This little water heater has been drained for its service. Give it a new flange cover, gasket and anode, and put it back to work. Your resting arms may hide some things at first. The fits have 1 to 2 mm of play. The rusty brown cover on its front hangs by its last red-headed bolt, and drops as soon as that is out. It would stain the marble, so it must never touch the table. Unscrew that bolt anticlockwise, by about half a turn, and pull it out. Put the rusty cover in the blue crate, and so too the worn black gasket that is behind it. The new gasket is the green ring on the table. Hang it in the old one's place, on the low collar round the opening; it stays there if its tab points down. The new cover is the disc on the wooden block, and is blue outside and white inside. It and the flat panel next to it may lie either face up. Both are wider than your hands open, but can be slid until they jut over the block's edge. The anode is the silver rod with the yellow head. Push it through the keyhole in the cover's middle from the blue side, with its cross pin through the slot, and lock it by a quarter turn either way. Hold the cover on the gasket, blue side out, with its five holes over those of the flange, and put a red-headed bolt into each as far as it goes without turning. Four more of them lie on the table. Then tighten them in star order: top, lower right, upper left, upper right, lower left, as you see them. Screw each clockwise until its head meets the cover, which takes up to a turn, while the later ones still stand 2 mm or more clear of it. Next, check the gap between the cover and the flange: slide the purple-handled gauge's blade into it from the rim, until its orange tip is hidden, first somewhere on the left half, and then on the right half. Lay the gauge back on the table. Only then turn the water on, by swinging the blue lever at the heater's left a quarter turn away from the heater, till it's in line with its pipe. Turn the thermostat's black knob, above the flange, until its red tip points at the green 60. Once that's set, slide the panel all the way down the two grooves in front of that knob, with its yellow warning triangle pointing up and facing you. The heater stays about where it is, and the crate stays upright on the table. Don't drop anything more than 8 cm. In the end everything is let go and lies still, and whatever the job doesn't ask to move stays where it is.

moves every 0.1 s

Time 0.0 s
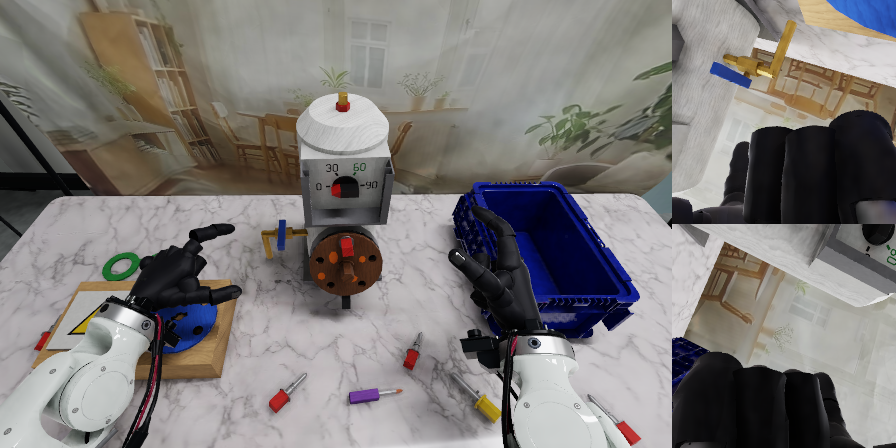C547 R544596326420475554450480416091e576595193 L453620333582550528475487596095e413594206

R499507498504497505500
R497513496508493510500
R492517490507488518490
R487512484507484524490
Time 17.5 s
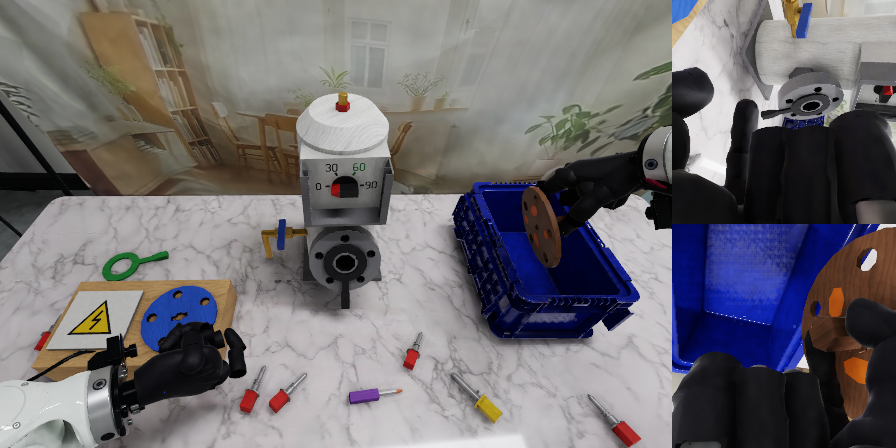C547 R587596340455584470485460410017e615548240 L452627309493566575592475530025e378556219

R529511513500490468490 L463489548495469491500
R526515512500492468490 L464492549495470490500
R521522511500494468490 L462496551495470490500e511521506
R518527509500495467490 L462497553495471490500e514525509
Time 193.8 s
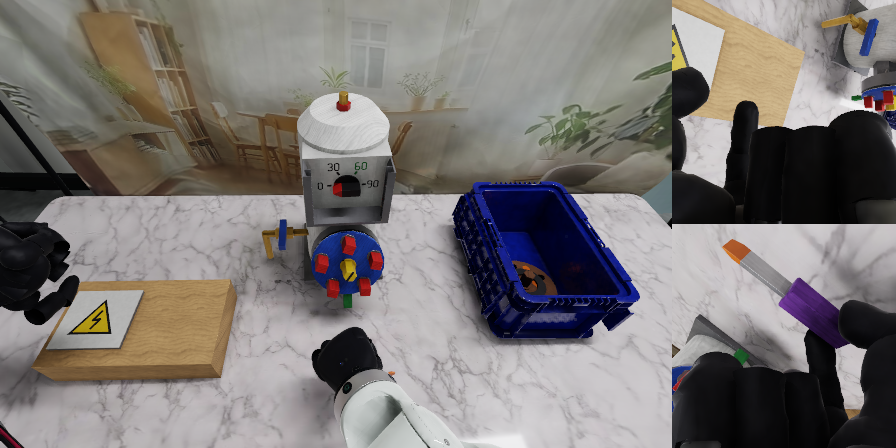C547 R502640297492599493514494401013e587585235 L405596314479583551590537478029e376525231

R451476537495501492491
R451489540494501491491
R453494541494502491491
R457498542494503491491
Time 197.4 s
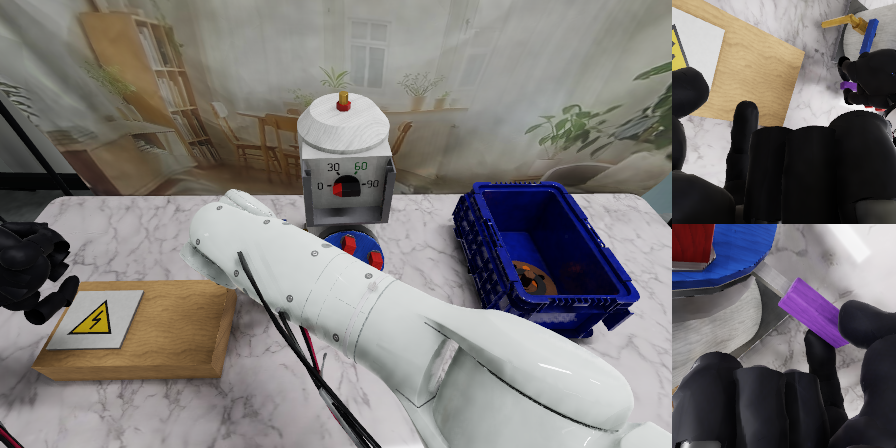C547 R476631334523591467503465406013e533565266 L405596314479583551590537478029e376525231

R482507495
R476508489504500504491
R477508487508501507491
R485505480515502514491
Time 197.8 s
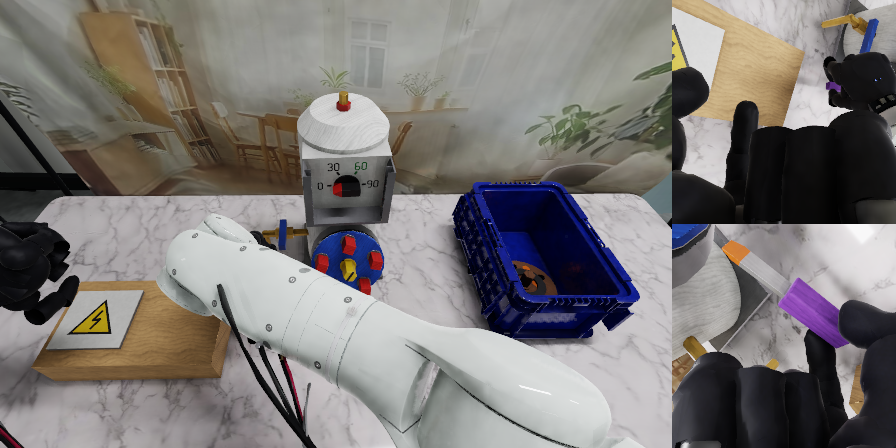C547 R467633331514596476504475403013e533569262 L405596314479583551590537478029e376525231

R491498475521504521491
R504492474519505526491
R508484475516504529491
R522476483512505531491
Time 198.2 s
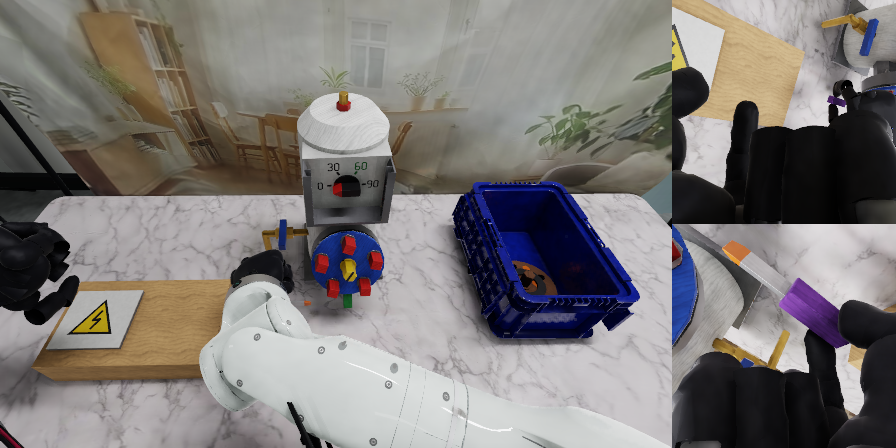C547 R470628323475597503499503400013e557585252 L405596314479583551590537478029e376525231

R529472486509505533491
R538468492507505533491
R542468493505504533491
R546468497502504533491
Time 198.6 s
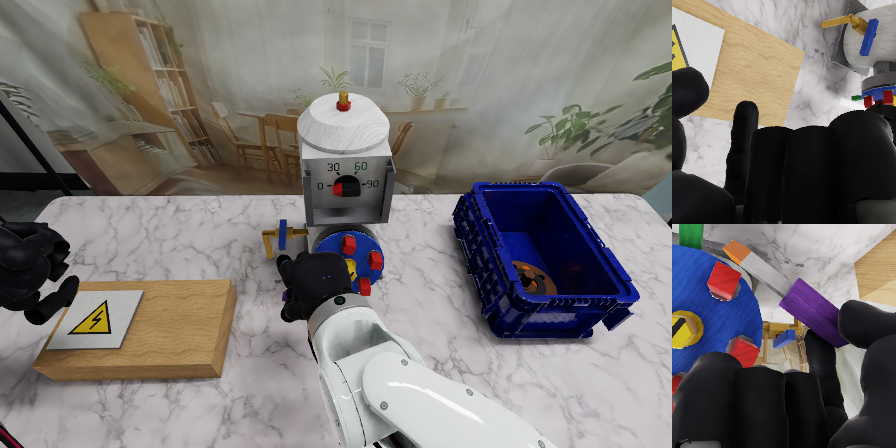C547 R484615320433573513491509401013e578591231 L405596314479584551590537478029e376525231

R548469499500504532491
R549470503499504532491
R549472504498504533491
R550474507498505533491
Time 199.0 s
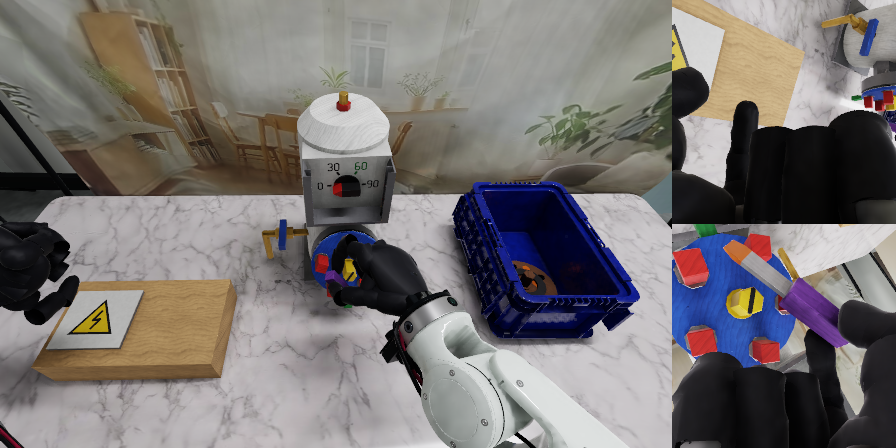C547 R502602320406531514485499401013e588591214 L405596314479584551590537478029e376525231

R549476509497505532491
R548481512496505532491
R546483514495505532491
R543488518495505533491
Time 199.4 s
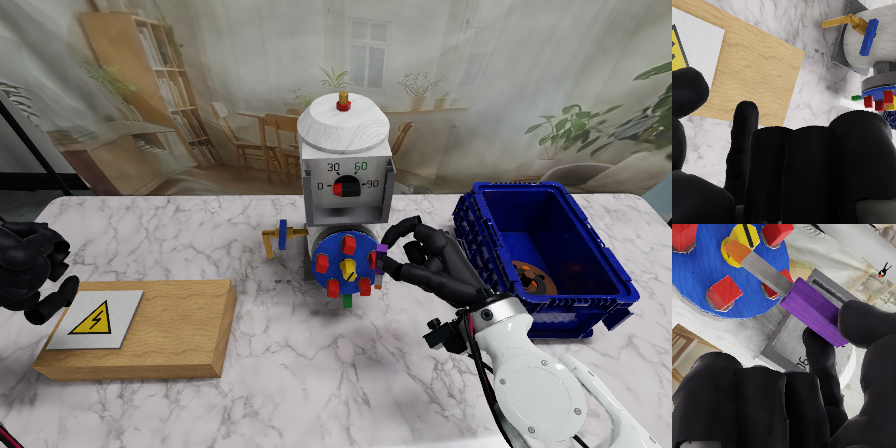C547 R518593324402490518484486402013e588592206 L405596314479584551590537478029e376525231

R541490521495505533491
R538498526495505532491
R534500530496504532491
R527510537495503533491
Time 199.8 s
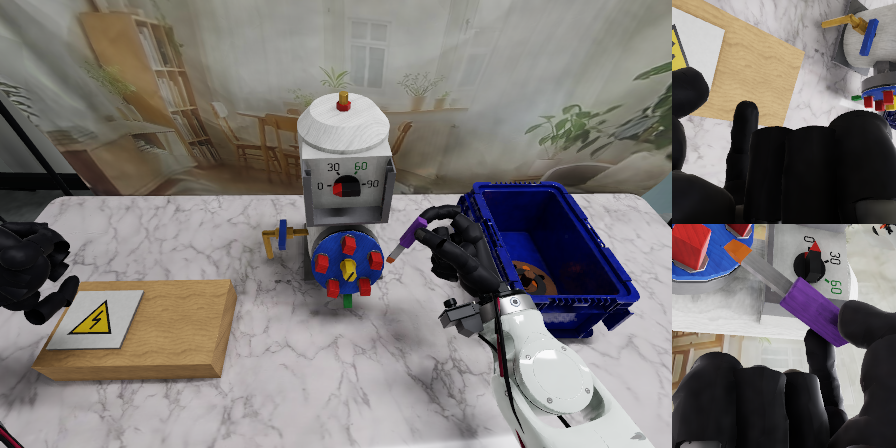C547 R534590336424441526491470405013e577596212 L405596314479584551590537478029e376525231

R523517542495502533491
R513523542496498531491
R505524540498496529491
R499515522500498516491
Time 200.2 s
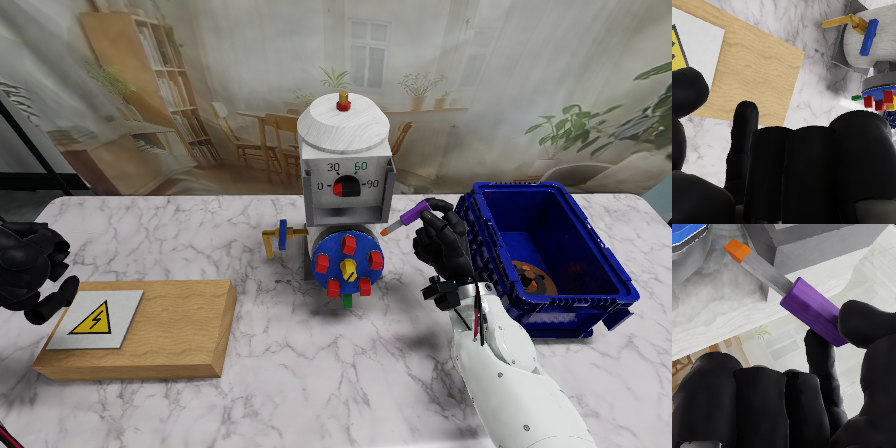C547 R538598350454415526509466406013e565597228 L405596314479584551590537478029e376525231

R496505504501500504491
R499501497
R499501498
hold
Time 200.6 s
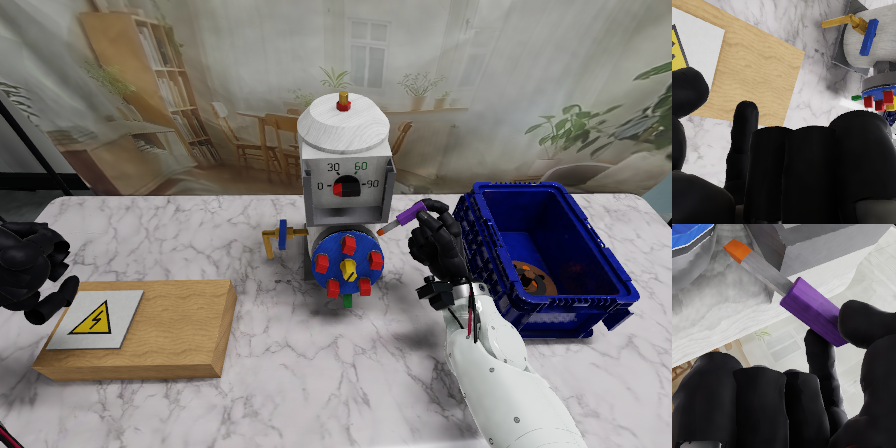C547 R537599351456414525510467406013e563596230 L405596314479584551590537478029e376525231

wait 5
R500502499
R500504498
R500506498
R500506498499501500491
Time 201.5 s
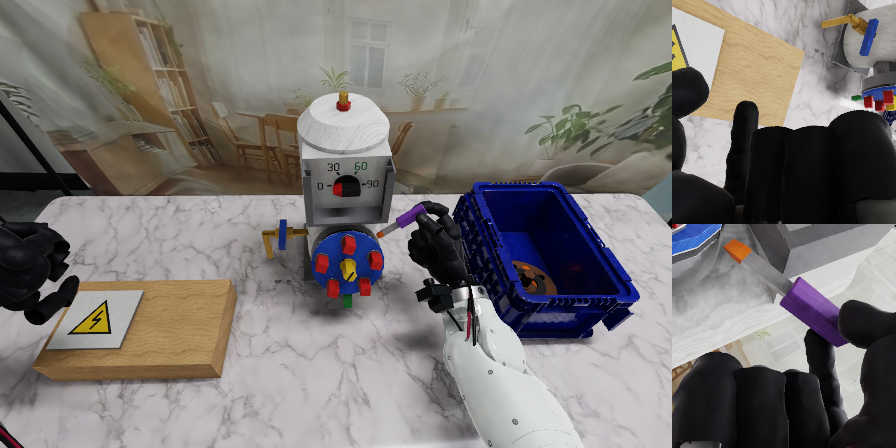C547 R537600350456414526510467406013e562596229 L405596314479584551590537478029e376525231

R498505499
R495503498
R494504498
R493505498
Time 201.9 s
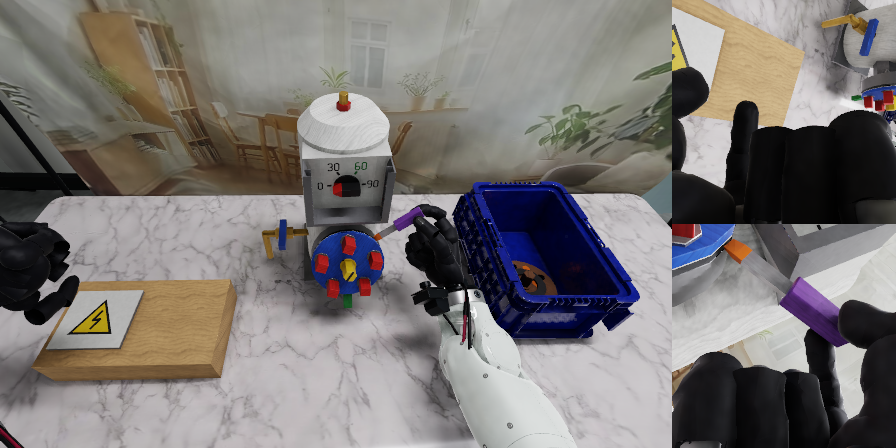C547 R536601349457414526509467406013e561597229 L405596314479584551590537478029e376525231

R493505499
R493505499
R494504499
R500500500
